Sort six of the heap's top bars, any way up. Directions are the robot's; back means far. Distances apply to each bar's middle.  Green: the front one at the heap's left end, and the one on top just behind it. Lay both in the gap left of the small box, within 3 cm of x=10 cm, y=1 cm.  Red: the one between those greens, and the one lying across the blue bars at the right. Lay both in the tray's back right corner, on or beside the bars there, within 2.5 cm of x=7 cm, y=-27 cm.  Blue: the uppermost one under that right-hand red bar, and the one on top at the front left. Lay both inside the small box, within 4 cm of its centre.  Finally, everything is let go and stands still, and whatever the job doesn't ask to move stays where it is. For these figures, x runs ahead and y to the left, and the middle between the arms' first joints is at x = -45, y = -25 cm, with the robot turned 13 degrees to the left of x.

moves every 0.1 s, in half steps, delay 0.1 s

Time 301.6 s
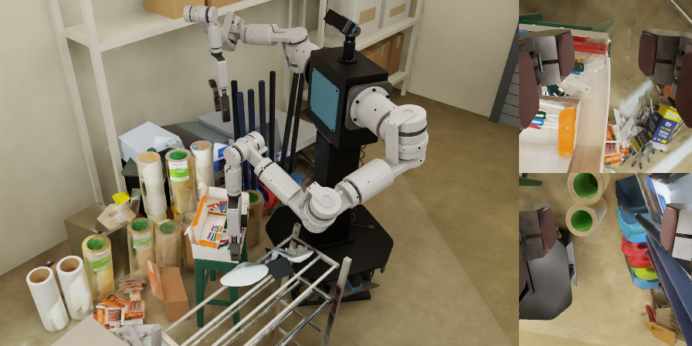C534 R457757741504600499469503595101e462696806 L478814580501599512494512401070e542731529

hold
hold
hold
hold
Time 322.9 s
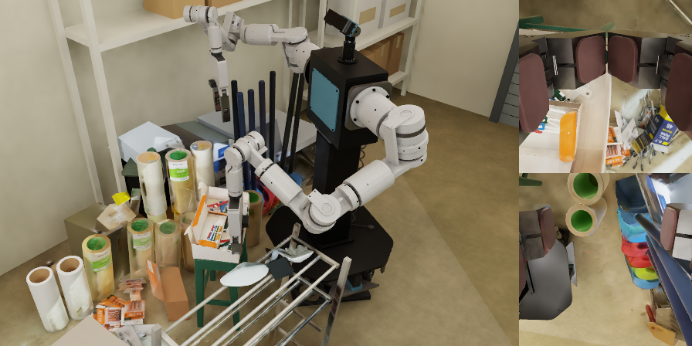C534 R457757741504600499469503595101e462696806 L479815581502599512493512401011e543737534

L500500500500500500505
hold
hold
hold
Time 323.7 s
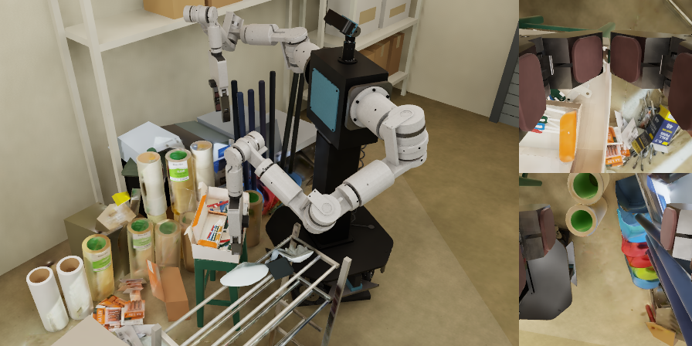C534 R457757741504600499469503595101e462696806 L479815581502599512493512401012e543737534

hold
L500494500
L500488500
L500492500
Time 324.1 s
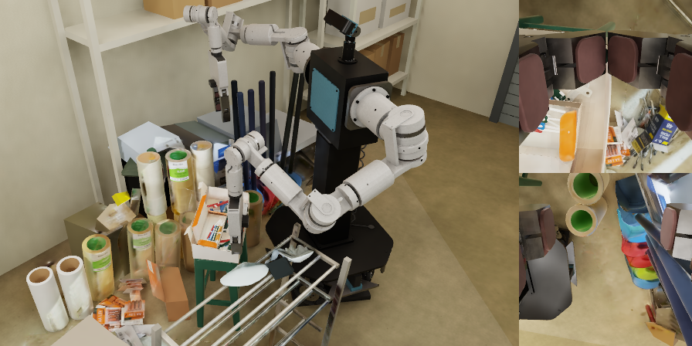C534 R457757741504600499469503595101e462696806 L479814581501599512493512401010e543737534

L500498500500500500507
hold
hold
hold
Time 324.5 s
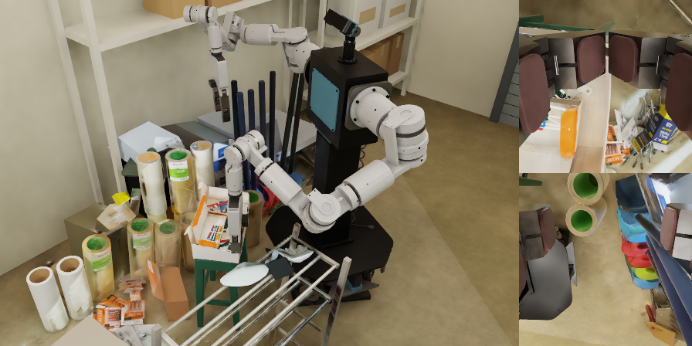C534 R457757741504600499469503595101e462696806 L478814580501599512493512401011e543737534

L500500500500500500505
hold
hold
hold
L498498501500500500518
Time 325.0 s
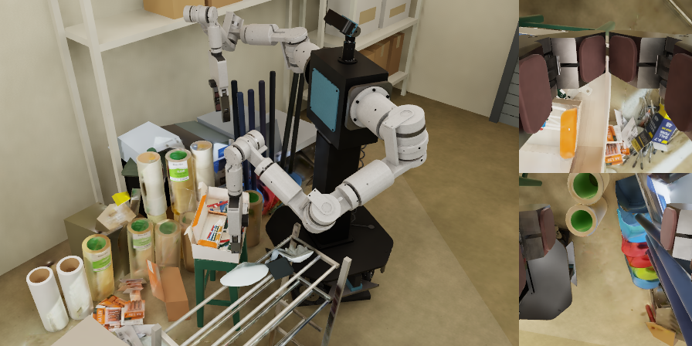C534 R457757741504600499469503595101e462696806 L478814580501599512493512401012e543737534

L500498500500500500518
L500502500500500500508
L500504500
L500504500500500500505
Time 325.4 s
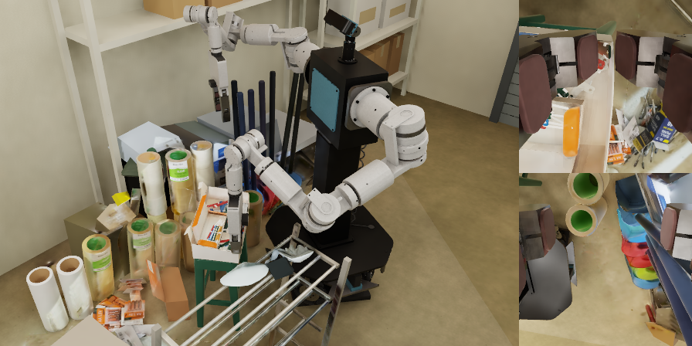C534 R457757741504600499469503595101e462696806 L478813581501599512493512401028e543737534

L501506497
L501506497
L499504498500500500505
L500504500
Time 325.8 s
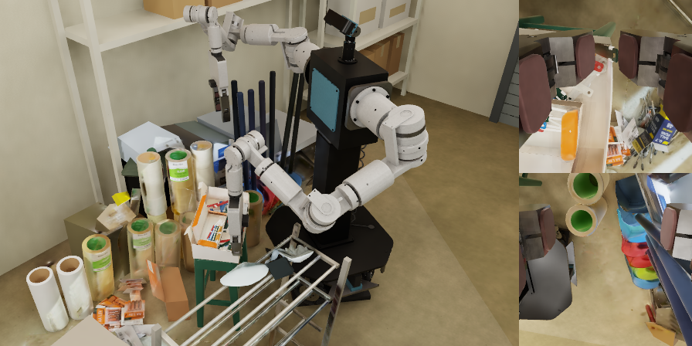C534 R457757741504600499469503595101e462696806 L479814581502599512493512401032e543737534

L501504497
L501502497500500500505
hold
hold
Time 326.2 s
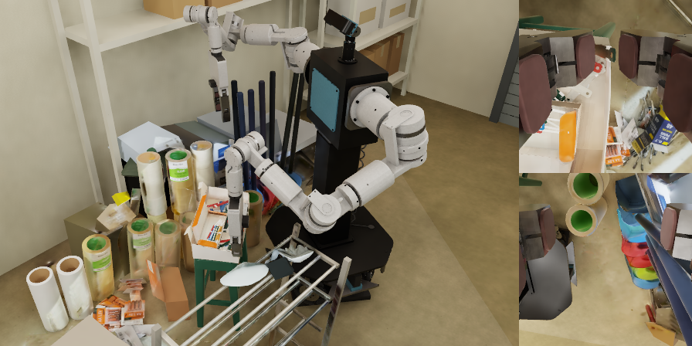C534 R457757741504600499469503595101e462696806 L479815581502599512493512401028e543737534

hold
hold
hold
hold
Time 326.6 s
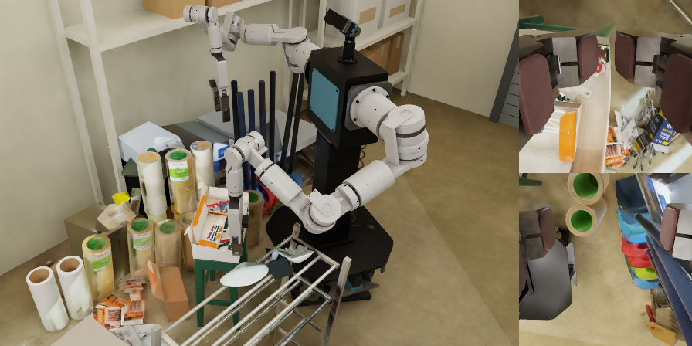C534 R457757741504600499469503595101e462696806 L479815580502599512493512401027e543737534

L500500500500500500505
hold
hold
hold
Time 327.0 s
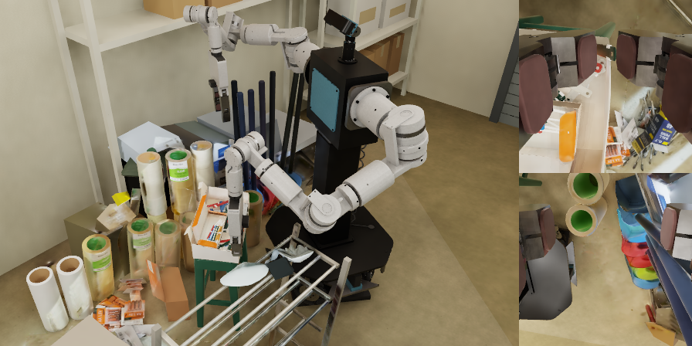C534 R457757741504600499469503595101e462696806 L479815580502599512493512401031e543737534

hold
hold
hold
hold
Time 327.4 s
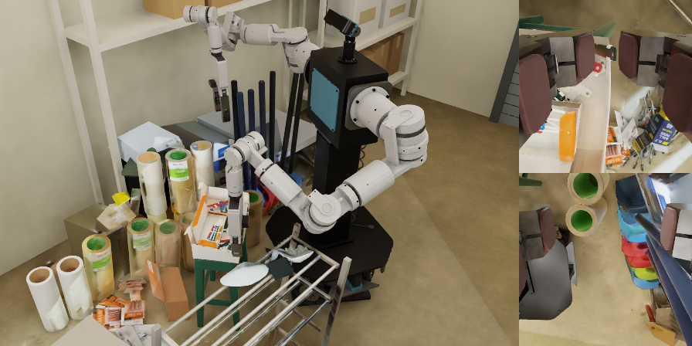C534 R457757741504600499469503595101e462696806 L479815580502599512493512401029e543737534

hold
L500500500500500500505
hold
hold
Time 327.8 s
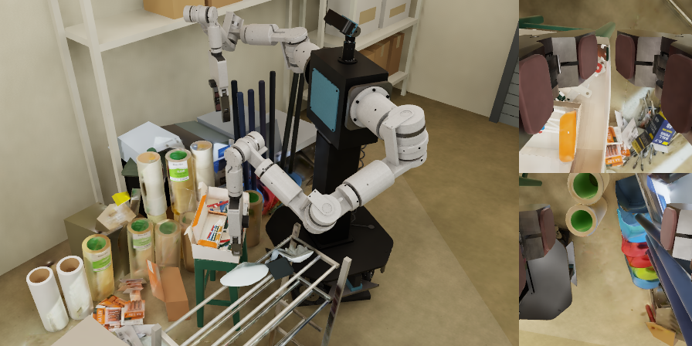C534 R457757741504600499469503595101e462696806 L479815580502599512493512401026e543737534

L500500500500500500506
hold
hold
L500500500500500500505
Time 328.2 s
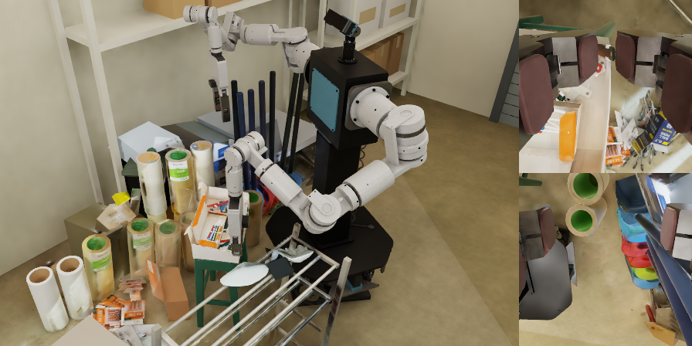C534 R457757741504600499469503595101e462696806 L479815580502599512493512401029e543737534

hold
hold
L500500500500500500507
hold
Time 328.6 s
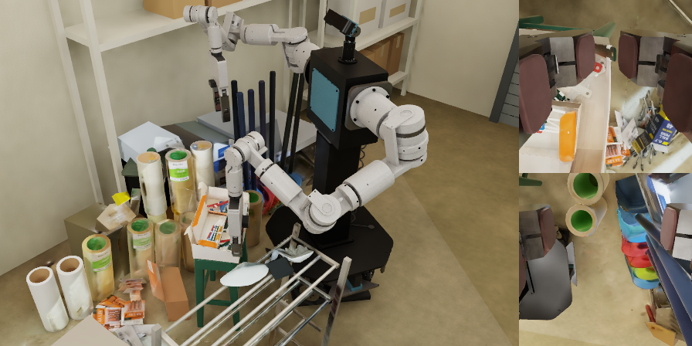C534 R457757741504600499469503595101e462696806 L479815580502599512493512401031e543737534

hold
L500500500500500500507
hold
hold
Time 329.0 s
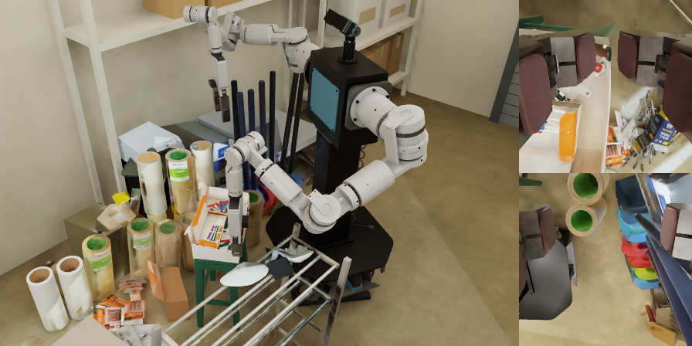C534 R457757741504600499469503595101e462696806 L479815580502599512493512401027e543737534

L500500500500500500506
hold
hold
L500500500500500500507
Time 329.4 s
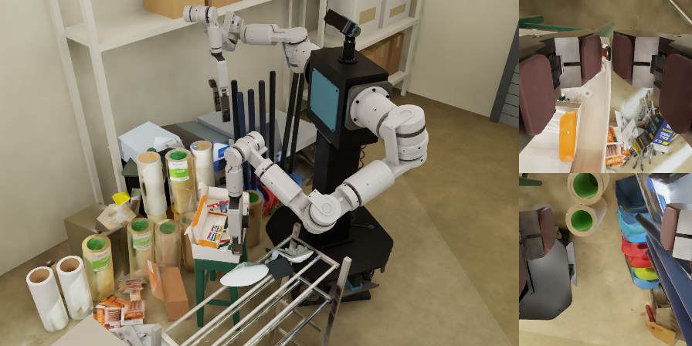C534 R457757741504600499469503595101e462696806 L479815581502599512493512401027e543737534

hold
hold
L500502500500500500506
hold
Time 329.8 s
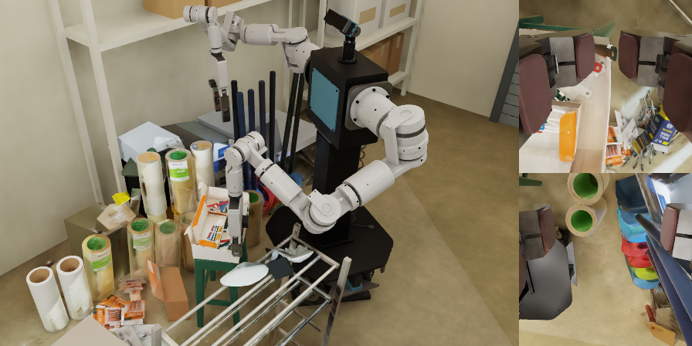C534 R457757741504600499469503595101e462696806 L479815581502599512493512401031e543737534

hold
L500500500506500499507
L499502498513500499500
L497502495515498499500
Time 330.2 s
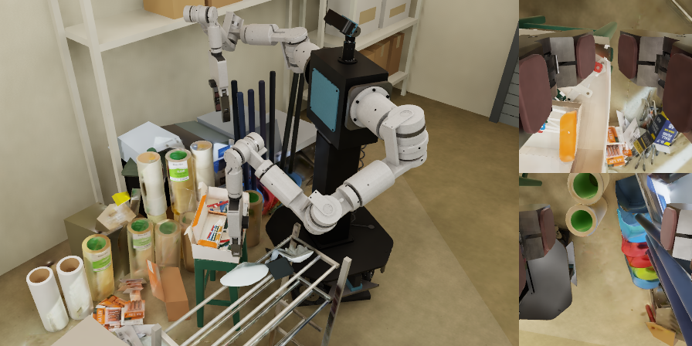C534 R457757741504600499469503595101e462696806 L479815580502599515493515401027e544738533

L497504495515498499506
L498502496511500499500
hold
L500500500500500500506
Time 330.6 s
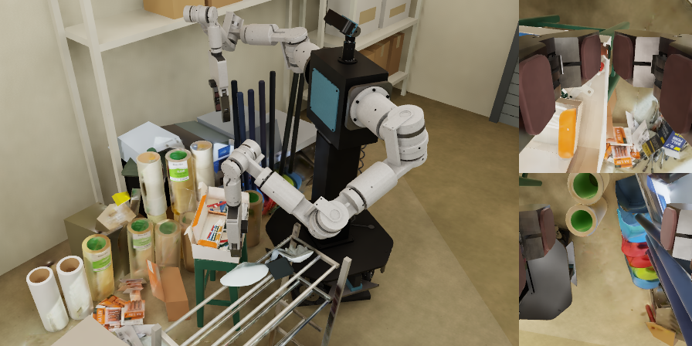C534 R457757741504600499469503595101e462696806 L478816579502597523493523403027e547739529

hold
hold
L500500500500500500505
hold
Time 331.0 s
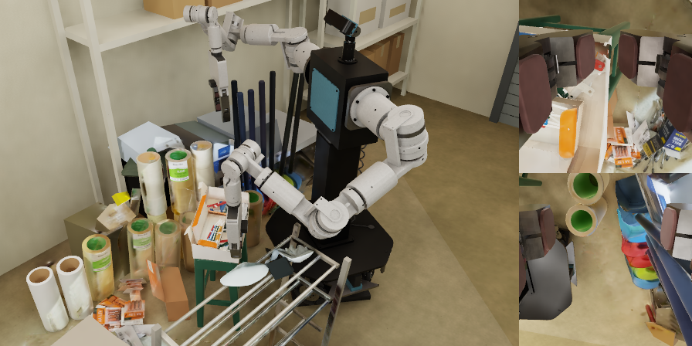C534 R457757741504600499469503595101e462696806 L478816580502597523493523403032e547739529

hold
L500500500500500500505
hold
hold
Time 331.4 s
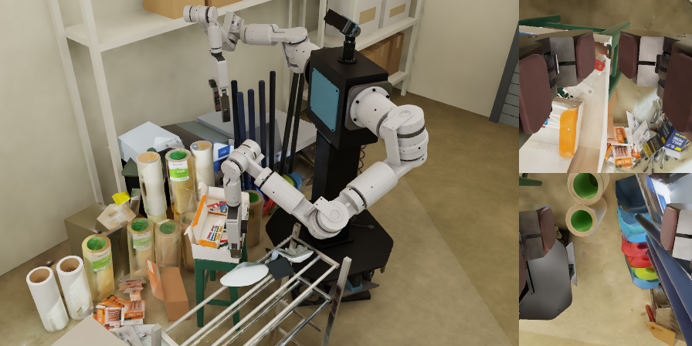C534 R457757741504600499469503595101e462696806 L478816580502597523493523403028e547739529

L500500500500500500505
hold
hold
hold
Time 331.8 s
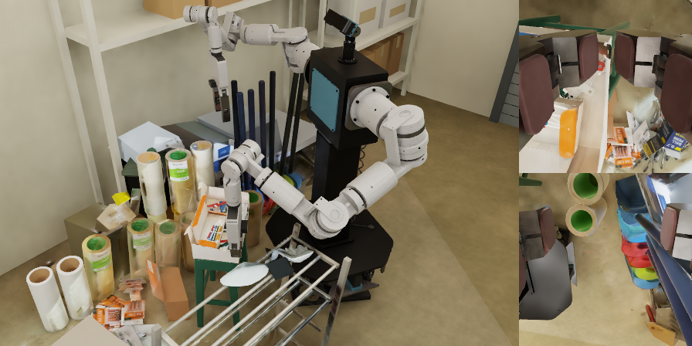C534 R457757741504600499469503595101e462696806 L478816580502597523493524403027e547739529

hold
hold
hold
L500500500500500500506
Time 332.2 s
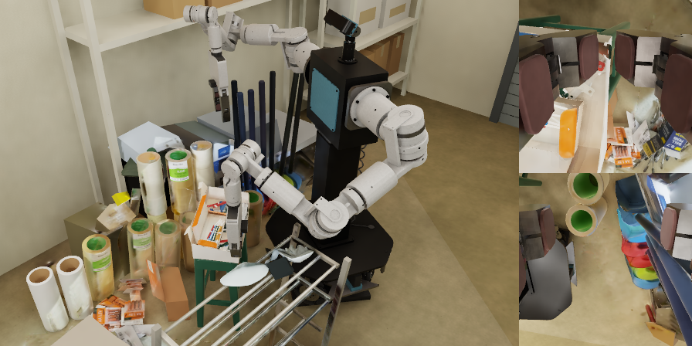C534 R457757741504600499469503595101e462696806 L478816580502597523493524403029e547739529

hold
hold
L500500500500500500506
hold
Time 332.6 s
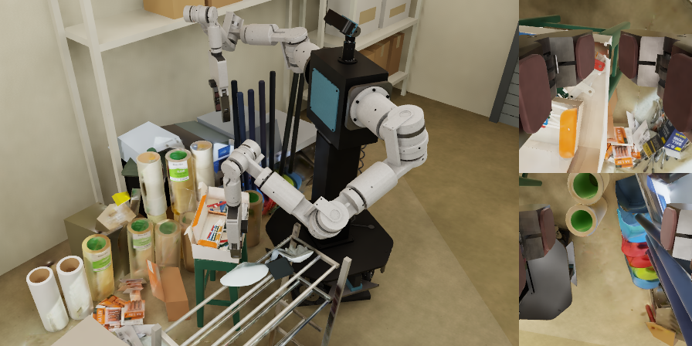C534 R457757741504600499469503595101e462696806 L478816580502597523493524403031e547739529

hold
L500500500500500500507
hold
hold
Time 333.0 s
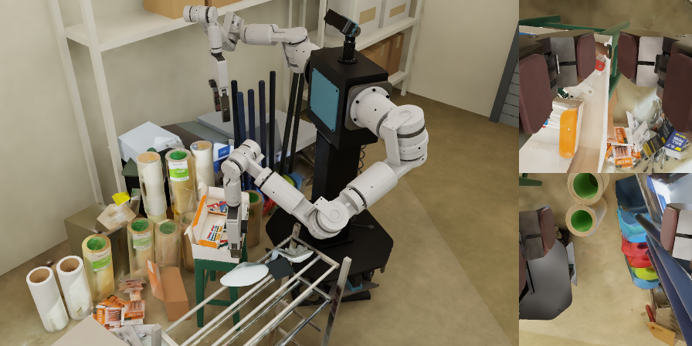C534 R457757741504600499469503595101e462696806 L478816580502597523493524403027e547739529

L500500500500500500506
hold
hold
L500500500500500500507
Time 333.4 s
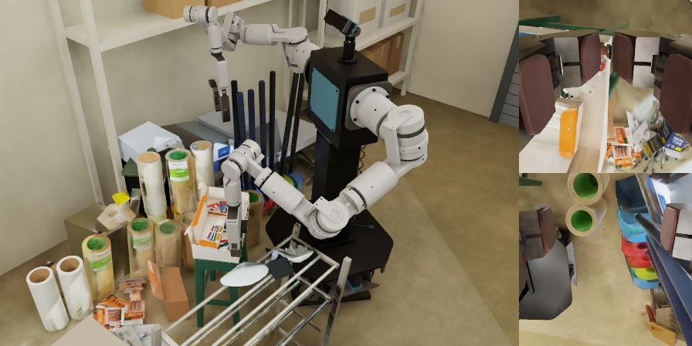C534 R457757741504600499469503595101e462696806 L478816580502597523493524403027e547739529

hold
hold
L500502500500500500507
hold
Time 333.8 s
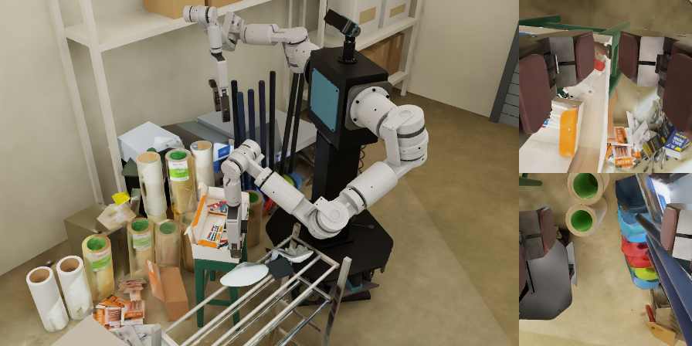C534 R457757741504600499469503595101e462696806 L478816580502597523493524403031e547739529

hold
L500500500500500500506
hold
hold
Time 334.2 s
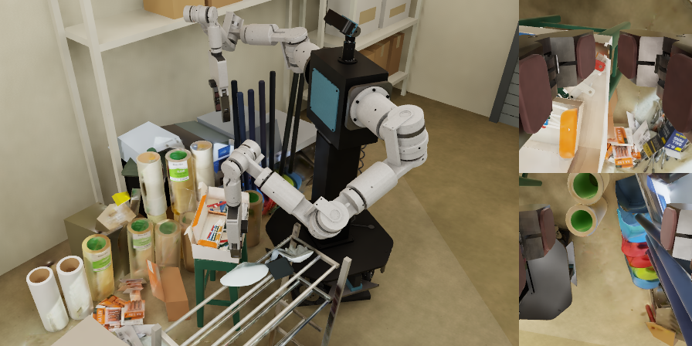C534 R457757741504600499469503595101e462696806 L478816580502597524493524403027e547739529

L500500500500500500507
hold
hold
L499500498500500500505
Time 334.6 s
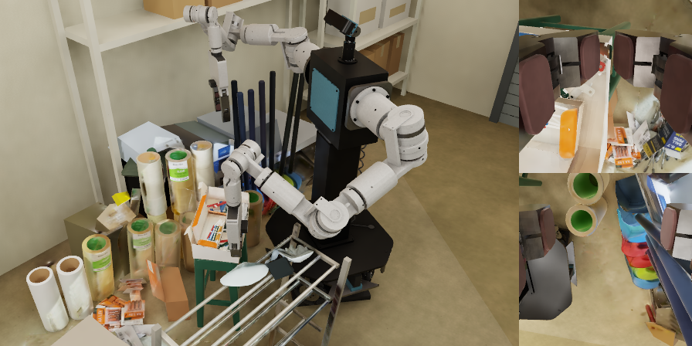C534 R457757741504600499469503595101e462696806 L478816580502597524493524403028e547739529

hold
hold
L500500500500500500505
hold
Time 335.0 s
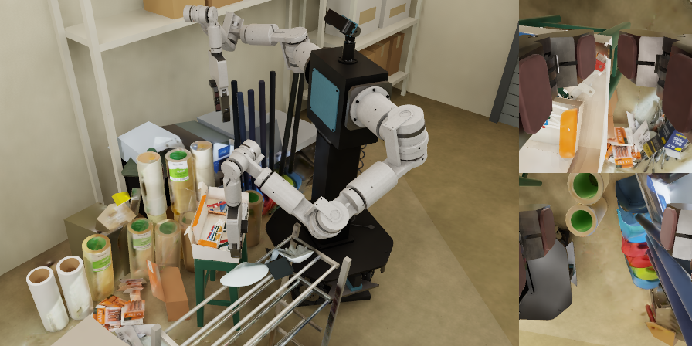C534 R457757741504600499469503595101e462696806 L478816580502597524493524403031e547739529

hold
L500500500500500500505
hold
hold
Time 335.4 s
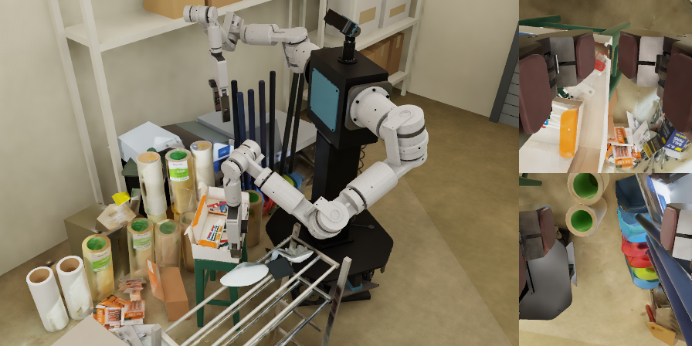C534 R457757741504600499469503595101e462696806 L478816580502597524493524403028e547739529

hold
L498498501500500500505
hold
hold
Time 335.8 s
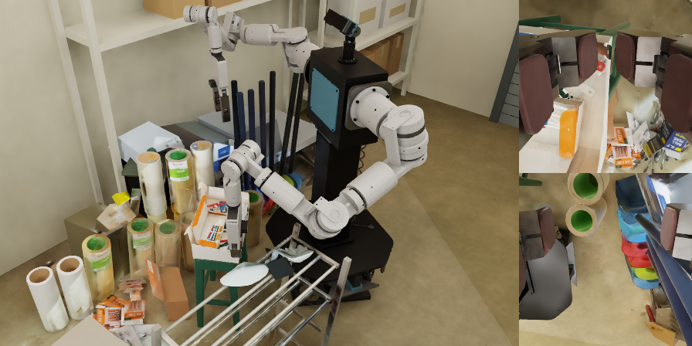C534 R457757741504600499469503595101e462696806 L478816580502597524493524403026e547739529

L500500500500500500505
hold
hold
L500500500500500500506
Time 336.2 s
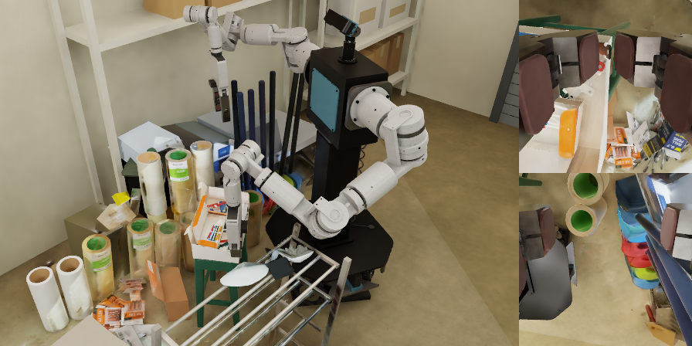C534 R457757741504600499469503595101e462696806 L478816580502597524493524403028e547739529

hold
hold
L500500500500500500507
hold
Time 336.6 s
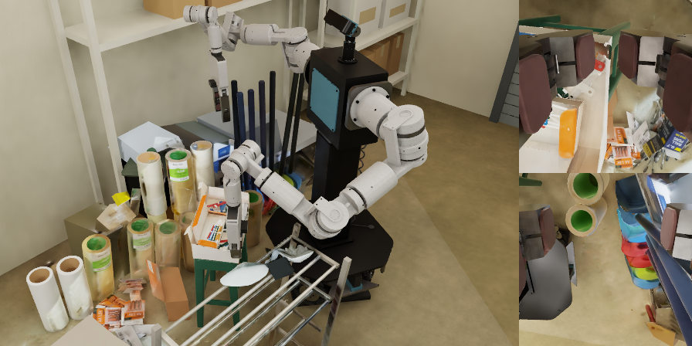C534 R457757741504600499469503595101e462696806 L478816580502597524493524403031e547739529

hold
L500500500500500500506
hold
hold
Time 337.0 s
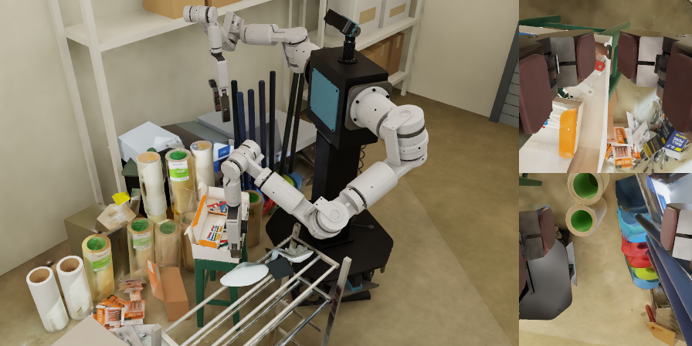C534 R457757741504600499469503595101e462696806 L478816580502597524493524403027e547739529

L500500500500500500507
hold
hold
L500500500500500500505
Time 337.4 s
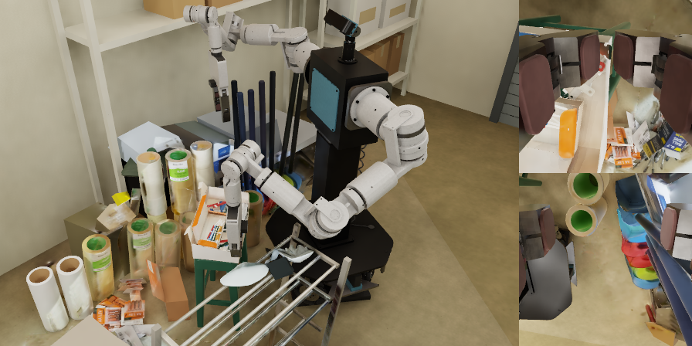C534 R457757741504600499469503595101e462696806 L478816580502597524493524403028e547739529

hold
hold
L500500500500500500505
hold
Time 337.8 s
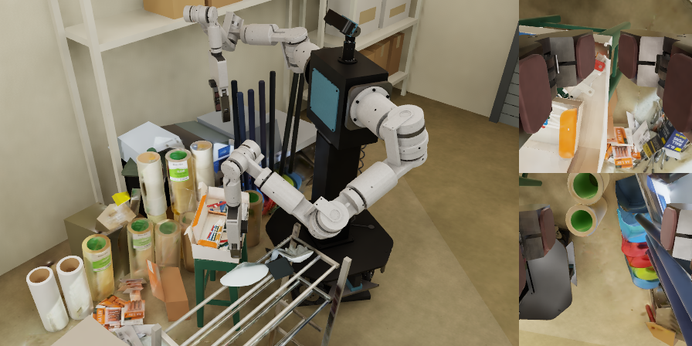C534 R457757741504600499469503595101e462696806 L478816580502597524493524403032e547739529

hold
L500500500500500500505
hold
hold
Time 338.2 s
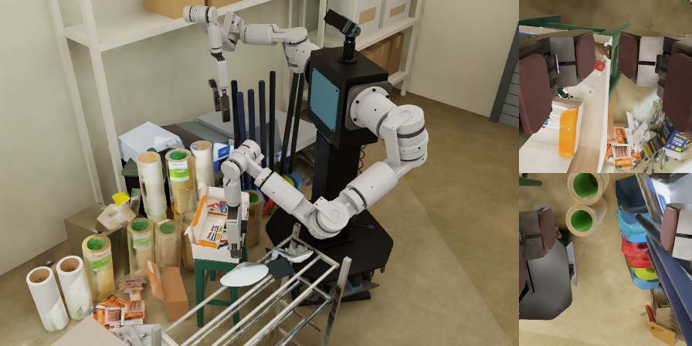C534 R457757741504600499469503595101e462696806 L478816580502597524493524403028e547739529

L500500500500500500505
hold
hold
L500500500500500500505
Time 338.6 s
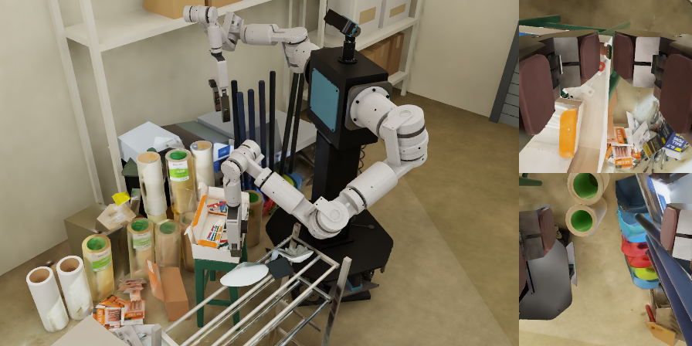C534 R457757741504600499469503595101e462696806 L478816580502597524493524403027e547739529

hold
hold
hold
hold
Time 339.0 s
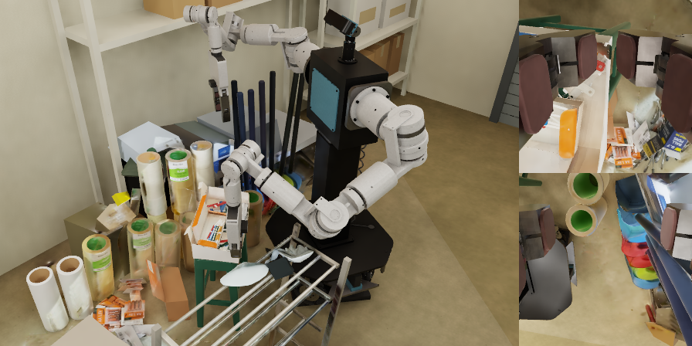C534 R457757741504600499469503595101e462696806 L478816580502597524493524403030e547739529

hold
hold
L500500500500500500506
hold
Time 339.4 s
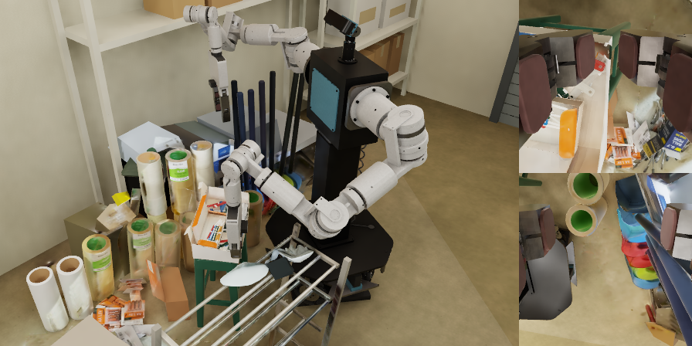C534 R457757741504600499469503595101e462696806 L478816580502597524493524403031e547739529

hold
L500500500500500500506
hold
hold
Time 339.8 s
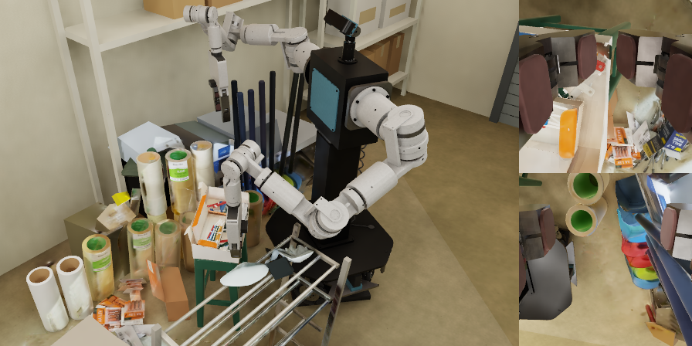C534 R457757741504600499469503595101e462696806 L478816580502597524493524403026e547739529

L500500500500500500506
hold
hold
L500500500500500500507
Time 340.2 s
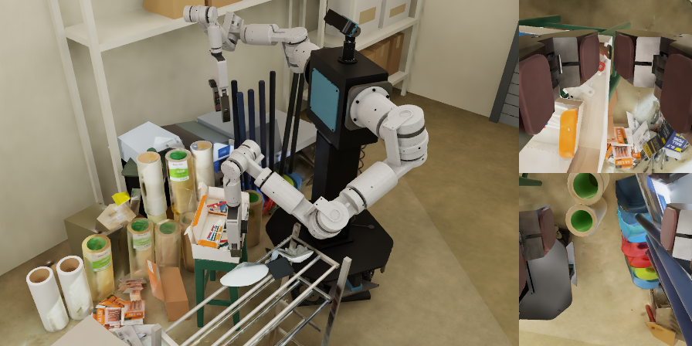C534 R457757741504600499469503595101e462696806 L478816580502597524493524403028e547739529

hold
hold
L500500500500500500506
hold
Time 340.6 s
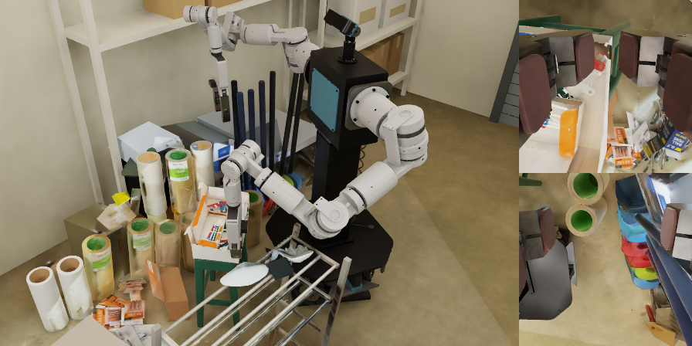C534 R457757741504600499469503595101e462696806 L478816580502597524493524403030e547739529

hold
L500500500500500500506
L501500497
L500502496
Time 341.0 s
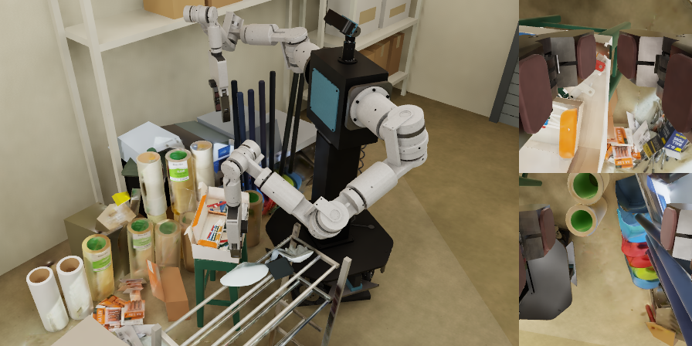C534 R457757741504600499469503595101e462696806 L478816580502597524493524403027e547739529

L498502496500500500509
hold
hold
L502500499500500500507
